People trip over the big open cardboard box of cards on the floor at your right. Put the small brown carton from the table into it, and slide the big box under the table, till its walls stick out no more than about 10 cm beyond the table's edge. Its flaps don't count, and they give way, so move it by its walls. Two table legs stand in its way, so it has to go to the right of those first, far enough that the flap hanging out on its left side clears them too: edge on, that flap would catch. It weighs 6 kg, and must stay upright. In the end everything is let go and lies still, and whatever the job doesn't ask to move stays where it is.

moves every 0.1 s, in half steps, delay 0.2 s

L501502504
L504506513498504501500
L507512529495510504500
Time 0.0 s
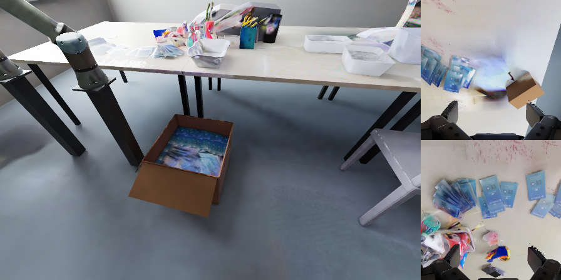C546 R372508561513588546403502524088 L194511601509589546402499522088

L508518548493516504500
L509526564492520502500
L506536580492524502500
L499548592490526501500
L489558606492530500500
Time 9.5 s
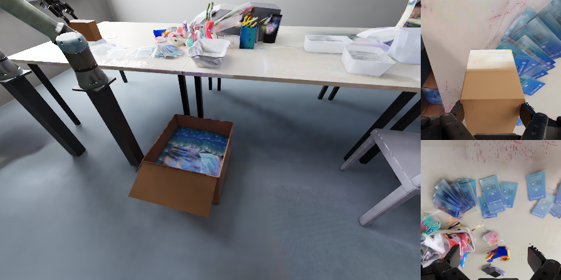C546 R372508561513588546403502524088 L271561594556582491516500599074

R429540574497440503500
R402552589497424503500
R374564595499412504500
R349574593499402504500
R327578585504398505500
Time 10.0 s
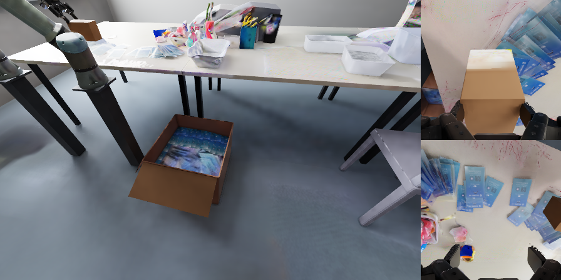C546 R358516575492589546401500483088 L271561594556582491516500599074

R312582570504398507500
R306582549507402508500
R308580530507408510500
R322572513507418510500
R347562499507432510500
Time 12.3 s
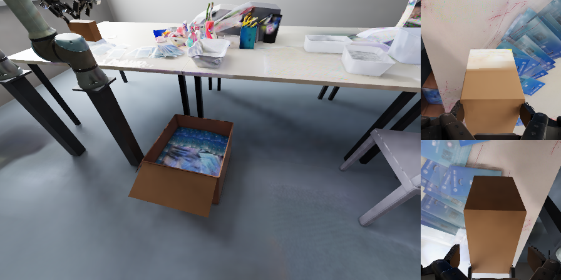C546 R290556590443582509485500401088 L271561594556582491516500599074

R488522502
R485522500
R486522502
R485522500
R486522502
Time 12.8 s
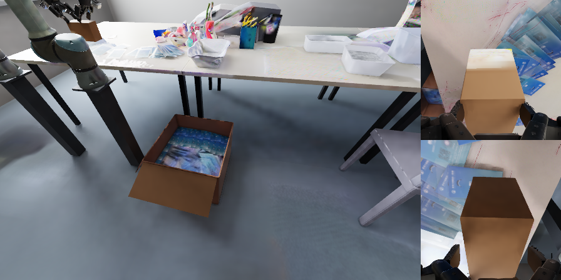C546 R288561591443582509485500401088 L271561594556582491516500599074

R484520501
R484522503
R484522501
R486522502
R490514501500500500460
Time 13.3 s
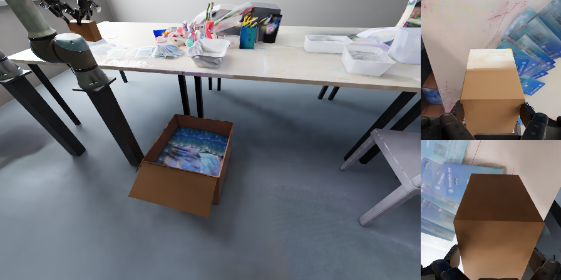C546 R285566591444582509485500401088 L271561594556582491516500599074

R496506499500500500460
R499500498500500500460
R499500498500500500460
R498500499501500502460
R498500501501500502460
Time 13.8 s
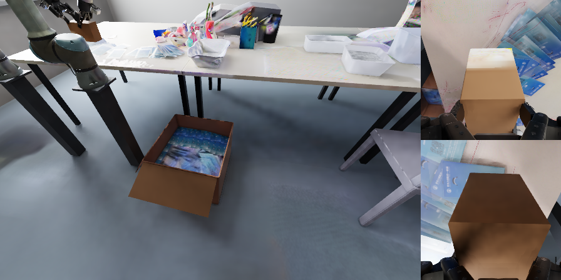C546 R284568592444582509485500401076 L271561594556582491516500599074

hold
hold
hold
hold
L500498500499500498514
L500498500499500498514
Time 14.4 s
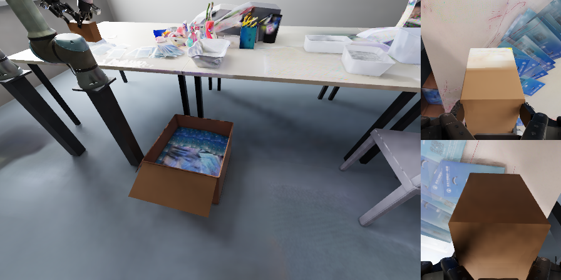C546 R284568592443582509485500401076 L271561594556582491516500599074

L500498500500500500514
L500500500500498500510
hold
hold
hold
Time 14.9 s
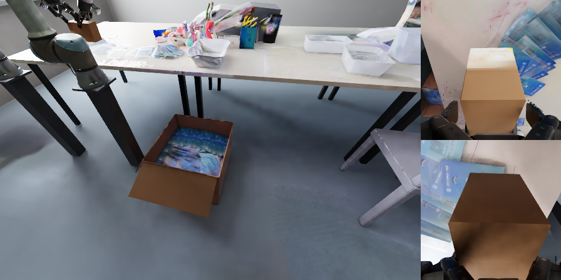C546 R283568592443582509485500401076 L271561594556582491515500599088

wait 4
L494490502
L489480504
L484472503
L486472502
L492480502
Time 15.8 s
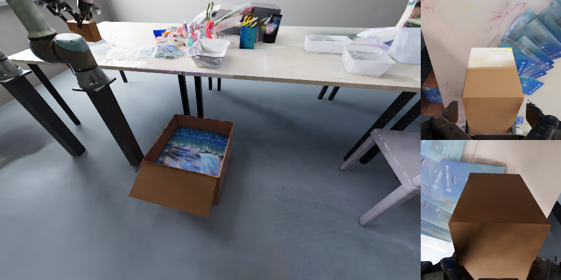C546 R283568592443582509485500401076 L269559594557582491515500599088

L492482502
L492482502
L490480503
L492482502
L492482502
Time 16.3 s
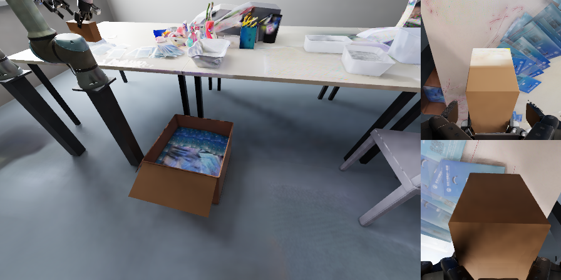C546 R283568592443582509485500401076 L267555594557582491515500599088

L492482502
L494484502
L494488502
L496488501
L496488501
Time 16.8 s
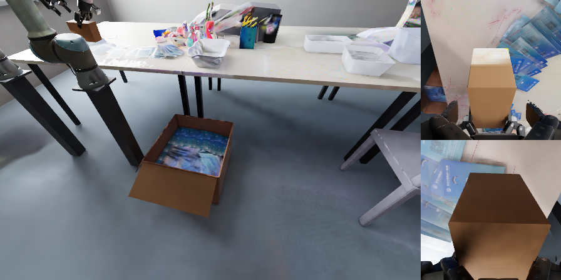C546 R283568592443582509485500401076 L265551595557582491515500599088

L496488501
L496490501
L496490501
L498492501
L499492502
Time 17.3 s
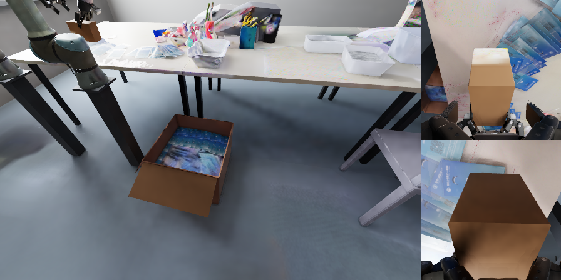C546 R283568592443582509485500401076 L264549595557582491515500599088

L499494502
L498492501
L498492501
L498492501
L499494502
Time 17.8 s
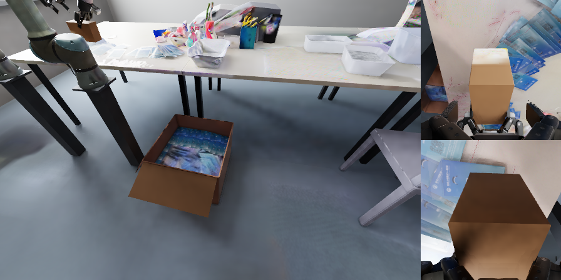C546 R283568592443582509485500401075 L263548595557582491515500599088

L498494501
L498492501
L498492501
L499492502
L498494501
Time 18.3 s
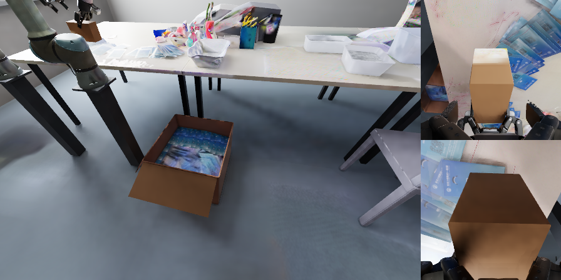C546 R283568592443582509485500401075 L263547595557582491515500599088

L500494500
hold
hold
hold
hold
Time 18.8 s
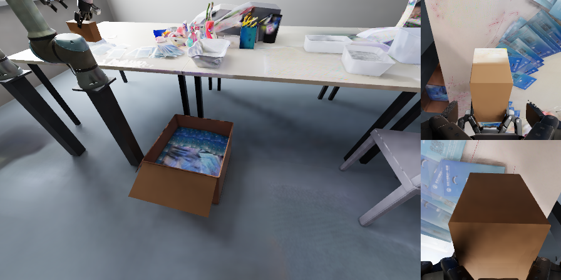C546 R283568592443582509485500401075 L262546595557582491515500599088

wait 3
R509498503499504498490
R531492513499512498490
R570480531499524498490
R612468545499534496490
R650458552497546497490
R683450550496556495490
R715442540497568497490
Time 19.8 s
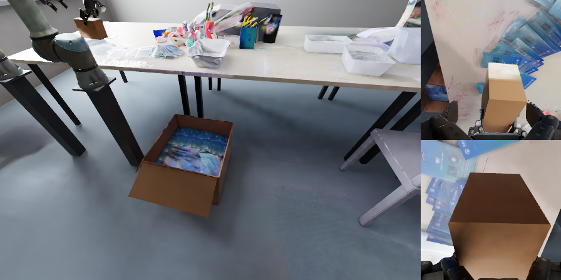C546 R297564597446583517469499405075 L262546595557582491515500599088

R744434523498574494490
R766428502496582495490
R781422474496586495490
R787416441497592497490
R785412406499594498490
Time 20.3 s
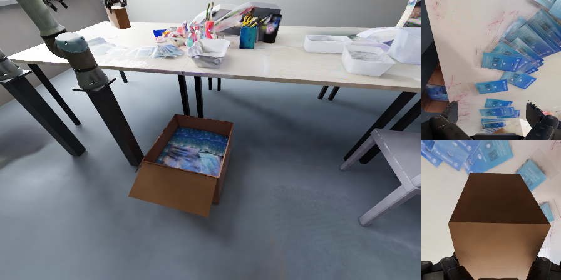C546 R350550603466585540423499437075 L262546595557582491515500599088

R775410374499598498490
R759410343501598498490
R735410317501598498490
R707410296501596498490
R675412285503592497490
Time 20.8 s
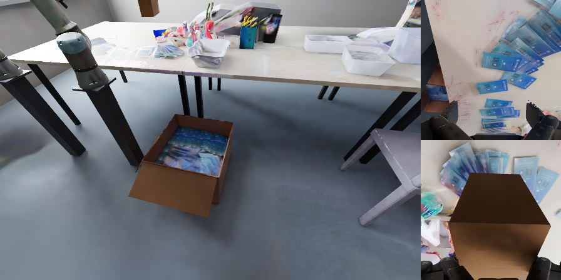C546 R413530577504586551400500508075 L262546595557582491515500599088

R642416283503588497490
R610422286505582496490
R581428299503576497490
R557436317503566497490
R535446343503556497490
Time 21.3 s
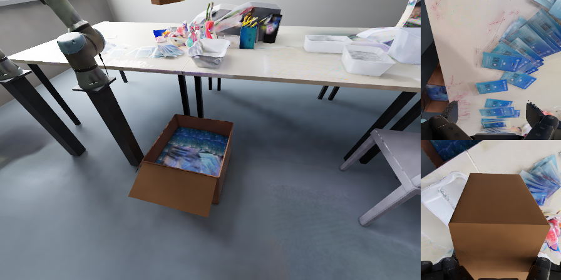C546 R449511529539584538430501571075 L262546595557582491515500599088

R521456370503546497490
R510466405503534495490
R506478444501522498490
R502490474499510498490
R500498494
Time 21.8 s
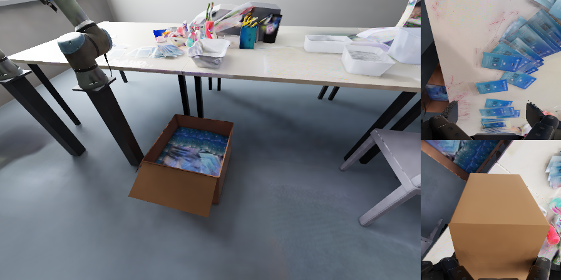C546 R456501498553582522462500592075 L262546595557582491515500599088

hold
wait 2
R505504496
R522514489
R547528475
R572546461
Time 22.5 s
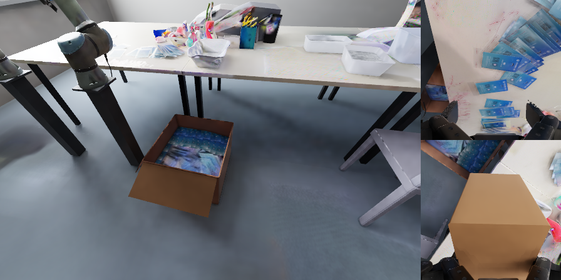C546 R456500496554582520464500593075 L262546595557582491515500599088

R592566446
R610588435
R623610423501502502490
R628630413
R627654402
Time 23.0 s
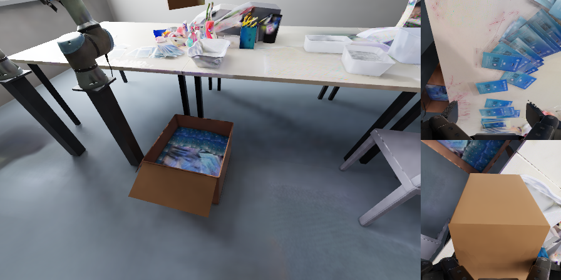C546 R476514485554582520464500593075 L262546595557582491515500599088

R623678395
R613702390501502502490
R597722388
R577740389501504502490
R555756393
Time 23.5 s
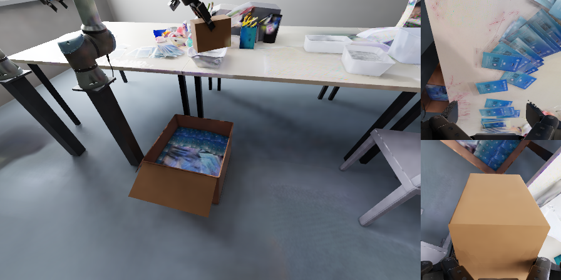C546 R504553463553582520466500594075 L262546595557582491515500599088

R530766401500504500490
R505772413
R480770427
R455766441501502502490
R435758457500504500490
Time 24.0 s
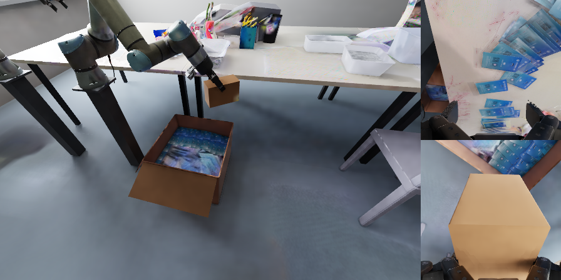C546 R513612440554582518468500595075 L262546595557582491515500599088

R415746476
R402728495
R392708508501502502490
R388686522502504499490
R386662531
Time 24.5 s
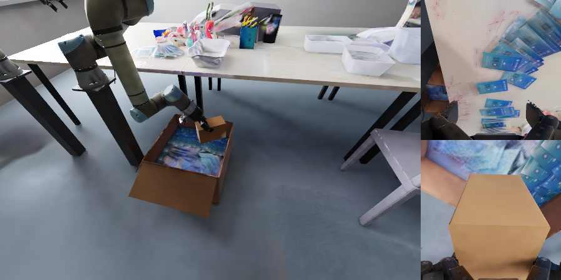C546 R496668433554582517469500595075 L262546595557582491515500599088

R389640540
R396618544
R407596545500502500490
R419574542
R434556537
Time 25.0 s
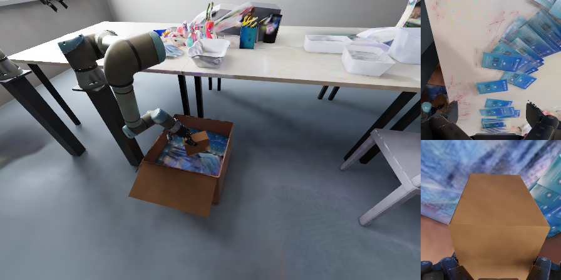C546 R471702441555582517471500596075 L262546595557582491515500599088

R451540530
R472524517
R487510506
R496502501
hold
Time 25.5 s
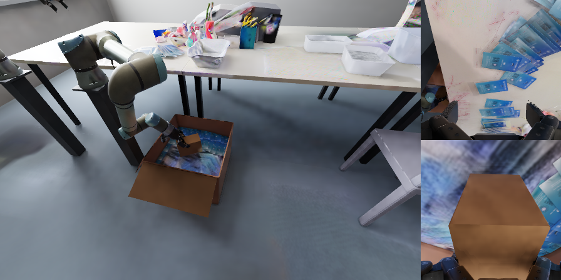C546 R459712448555582516472500596075 L262546595557582491515500599088

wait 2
R498508501
R498516501
R500522500
R500522500
R500520500
R498518501
